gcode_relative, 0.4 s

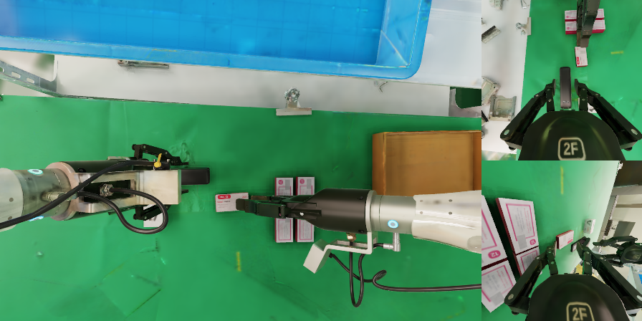R 373 -82 34, 0 77 -63, -2 63 77, 49. L 430 46 72, 0 -54 -84, -100 1 -1, 46. Camera 467 -11 679, -1 -9 -100, -2 -100 9

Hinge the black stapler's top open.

T1 G91 G1 X0.0 Y7.8 Z0.0 A0.0 B0.0 C0.0 S49.9
T2 G91 G1 X0.0 Y0.0 Z0.0 A0.0 B0.0 C0.0 S46.6
